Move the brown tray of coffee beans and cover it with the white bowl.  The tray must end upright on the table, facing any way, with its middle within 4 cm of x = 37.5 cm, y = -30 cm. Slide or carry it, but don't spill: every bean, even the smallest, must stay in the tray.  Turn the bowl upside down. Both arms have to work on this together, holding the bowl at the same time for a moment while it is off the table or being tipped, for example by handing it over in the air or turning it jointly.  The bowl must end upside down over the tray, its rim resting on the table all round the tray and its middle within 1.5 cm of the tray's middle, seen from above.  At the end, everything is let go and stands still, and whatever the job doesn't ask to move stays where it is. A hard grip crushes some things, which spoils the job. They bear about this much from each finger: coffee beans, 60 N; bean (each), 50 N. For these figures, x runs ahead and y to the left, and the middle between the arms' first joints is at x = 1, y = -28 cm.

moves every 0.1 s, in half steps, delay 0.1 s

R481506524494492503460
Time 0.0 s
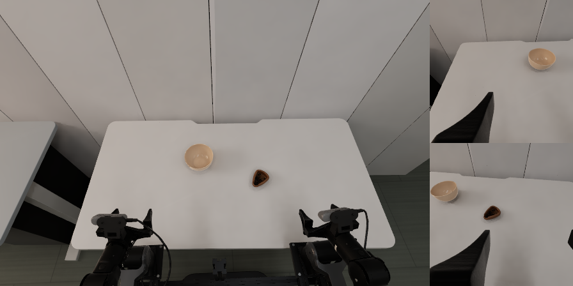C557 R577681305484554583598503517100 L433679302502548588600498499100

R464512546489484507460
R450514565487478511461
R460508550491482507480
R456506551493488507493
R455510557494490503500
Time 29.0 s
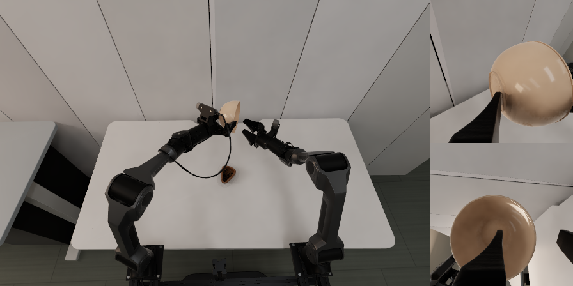C557 R528693397428500570503600503076 L508677393565534568576480438082

R564508451486502486517 L493520475521512525490
R556512454486502486505 L495518477519512522490
R558516449484504486500 L499520476519514522490
R559518443482504484500 L501522472521516525490
R553518448484504486500 L503518474519514522490
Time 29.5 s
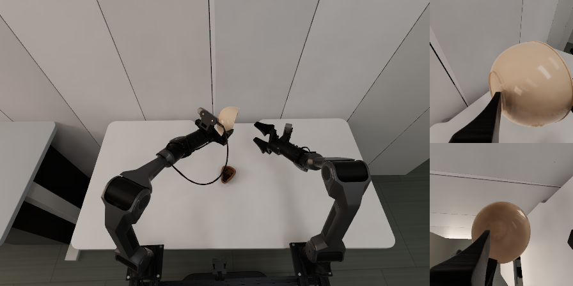C557 R539692388429510569510599497099 L506682389564537568572501431082

R551522444484504486500 L505520472519514524490
R552526436484504486500 L506522470521516525490
R545524443485506488500 L505520474519514522490
R530520465489504493500 L503526472521514525490
R516516484493504495500 L504528470523516529490
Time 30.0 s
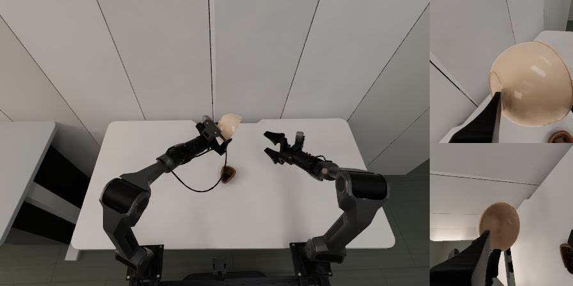C557 R548693376431520569518598489099 L505687384563540567563523426082

R511514493494502497500 L504532466526520533490
R511514495494504497500 L504534464528520536490
R508514497494504497500 L504534464528520536490
R508514497494504497500 L504532464528520536490
R506510497 L502532464528520534490
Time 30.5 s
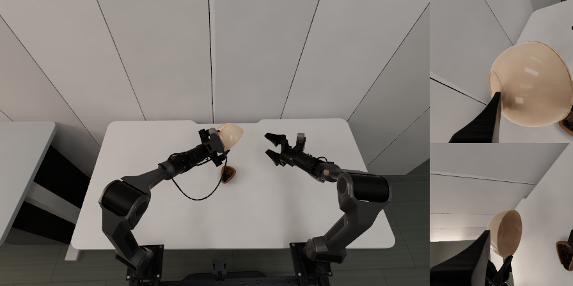C557 R549694375431522569519597488099 L505694377561544566544550425082

R504506498 L500532464528520534490
L500532466528520534490
L502530466528522536490
L502530466528522536490
L502530466528520534490
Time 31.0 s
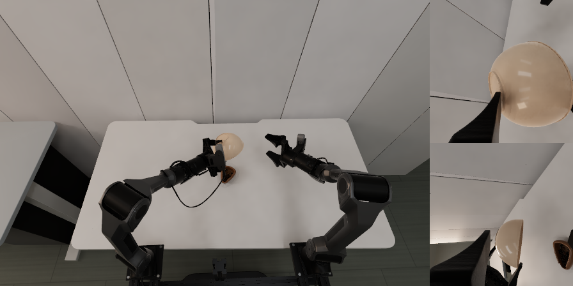C557 R549695375432524569520597486099 L504701370559548565517571432082

L502530468528520534490
L500530468528520534490
L500518480519514522490
L500518480518512520490
L500518482518512518490
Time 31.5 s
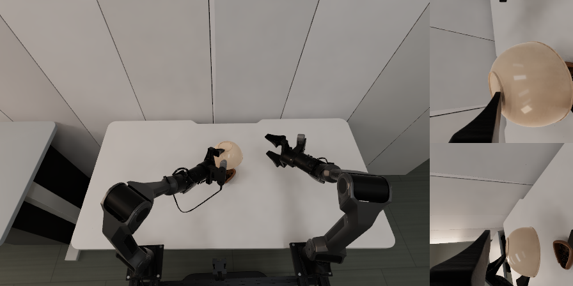C557 R549695375432524569520597486099 L504707364556551565491582444082

L500520480518512520490
L502514486512508514490
L501514490511506511490
L501516490509506511490
L499518488509506513490
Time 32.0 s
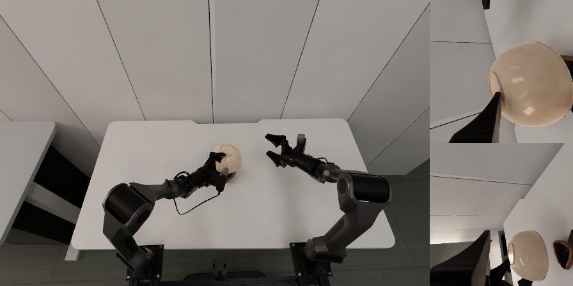C557 R549695375432524569520597486099 L504709361555550566478586454082

L500522486509508513490
L498522486511508513490
L499520488507506511490
L501516492503502506490
L500512496
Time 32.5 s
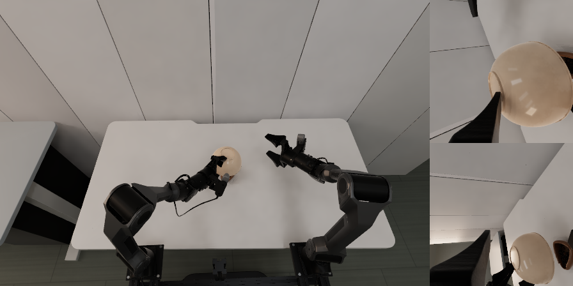C557 R549695375432524569520597486099 L503711359554551567468586460082

L500512498
L500512498
L500512498
L500508498
L500504498
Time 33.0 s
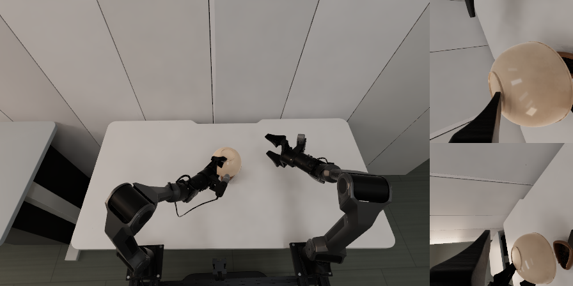C557 R549695375432524569520597486099 L503712359554551567468586460082

hold
hold
hold
L501530494
L503558488502502500490
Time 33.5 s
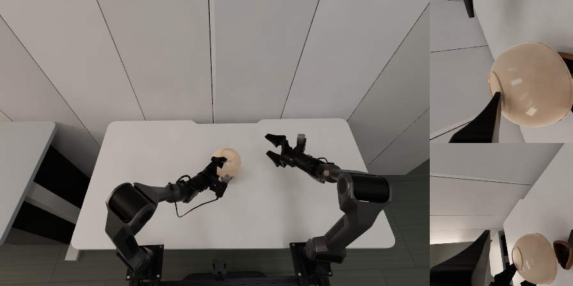C557 R549695375432524569520597486099 L503713359554551567468586460082

L503552488
L503552490
L503552494
L502540496
L500540498
